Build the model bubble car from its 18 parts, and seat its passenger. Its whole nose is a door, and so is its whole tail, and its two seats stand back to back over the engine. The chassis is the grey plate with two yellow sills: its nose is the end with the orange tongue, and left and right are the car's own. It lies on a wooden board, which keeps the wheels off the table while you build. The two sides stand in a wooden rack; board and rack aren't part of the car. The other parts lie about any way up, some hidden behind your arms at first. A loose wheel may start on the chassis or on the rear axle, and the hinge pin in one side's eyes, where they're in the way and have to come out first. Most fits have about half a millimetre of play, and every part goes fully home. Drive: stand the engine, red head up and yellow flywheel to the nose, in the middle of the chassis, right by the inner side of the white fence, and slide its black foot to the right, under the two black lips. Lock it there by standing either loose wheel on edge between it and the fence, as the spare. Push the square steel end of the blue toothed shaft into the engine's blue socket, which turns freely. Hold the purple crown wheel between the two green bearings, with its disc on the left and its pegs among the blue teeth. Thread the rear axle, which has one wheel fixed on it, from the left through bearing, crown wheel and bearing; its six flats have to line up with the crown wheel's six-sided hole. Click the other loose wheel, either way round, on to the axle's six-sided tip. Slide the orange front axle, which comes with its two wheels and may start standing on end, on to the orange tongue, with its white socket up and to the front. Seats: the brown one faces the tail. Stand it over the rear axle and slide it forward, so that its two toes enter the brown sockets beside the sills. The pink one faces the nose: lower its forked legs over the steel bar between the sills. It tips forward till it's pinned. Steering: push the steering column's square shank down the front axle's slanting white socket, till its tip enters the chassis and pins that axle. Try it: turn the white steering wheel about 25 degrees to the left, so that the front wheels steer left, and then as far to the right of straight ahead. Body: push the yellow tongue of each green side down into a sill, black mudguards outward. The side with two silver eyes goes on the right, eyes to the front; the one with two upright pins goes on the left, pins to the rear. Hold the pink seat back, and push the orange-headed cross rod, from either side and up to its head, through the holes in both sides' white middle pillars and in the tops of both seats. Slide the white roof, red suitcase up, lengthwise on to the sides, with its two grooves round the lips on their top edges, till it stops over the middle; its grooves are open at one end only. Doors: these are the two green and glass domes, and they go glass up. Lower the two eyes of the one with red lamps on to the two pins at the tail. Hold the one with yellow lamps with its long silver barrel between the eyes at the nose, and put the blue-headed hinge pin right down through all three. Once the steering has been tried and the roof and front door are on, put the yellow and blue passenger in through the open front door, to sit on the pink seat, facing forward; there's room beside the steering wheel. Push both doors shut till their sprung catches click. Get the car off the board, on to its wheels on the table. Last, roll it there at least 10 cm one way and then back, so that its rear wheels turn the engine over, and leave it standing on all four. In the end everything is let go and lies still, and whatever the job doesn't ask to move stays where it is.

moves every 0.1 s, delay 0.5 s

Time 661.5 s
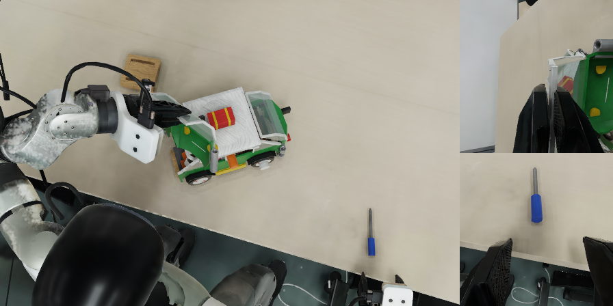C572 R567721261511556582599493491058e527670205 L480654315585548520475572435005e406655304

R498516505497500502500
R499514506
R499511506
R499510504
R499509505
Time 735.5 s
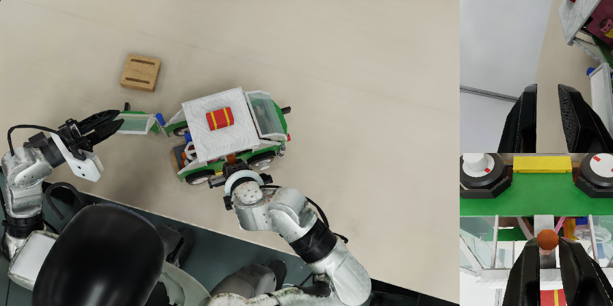C572 R496701311481575563404501470016e537671255 L448681327584514553510591459016e404704268

L494506518479504509500e491465522
L493509515479503509495e491465518
L492510514479502509495
L493512512479501508493
L491513511480500509500
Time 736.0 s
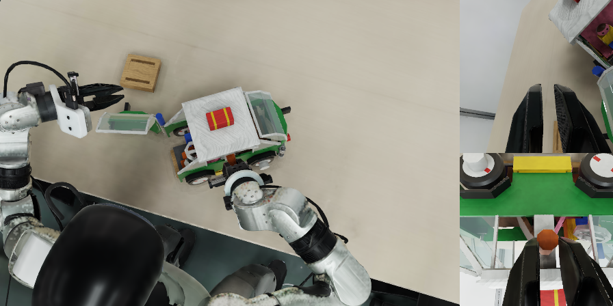C572 R496701311481575563404501470016e537671255 L448678336589533532496575434011e399693286

L489516509480499509500e505478513
L488518509481497509500e505479511
L488521506480496509500
L489523505481496508500
L487526503482493508500
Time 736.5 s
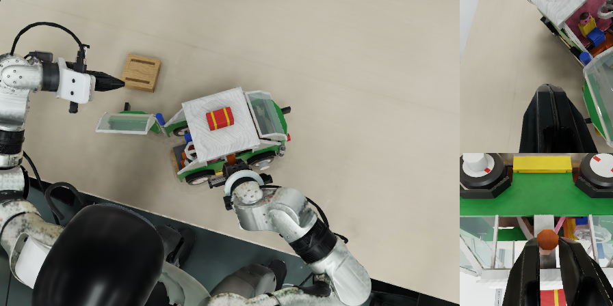C572 R496701311481575563404501470016e537671255 L447683342584553513481550416000e399680296

L486528502482491508500
L489526501485489506500
L492521502489489504500
L494516502493490502500
L496508503496492501500
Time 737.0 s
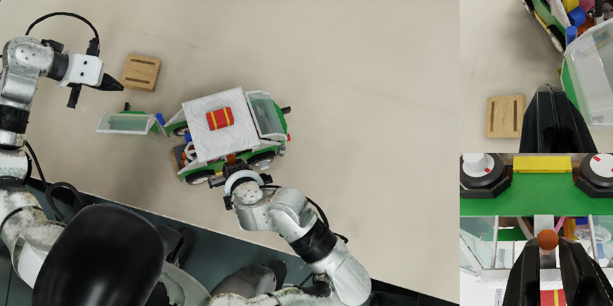C572 R496701311481575563404501470016e537671255 L444694344574567496478519405000e402673301

L497505504497493500500e497494499
L499503505498493500500e497493499
L498502505498493499500
L498502505499493499500
L498500505500493499500
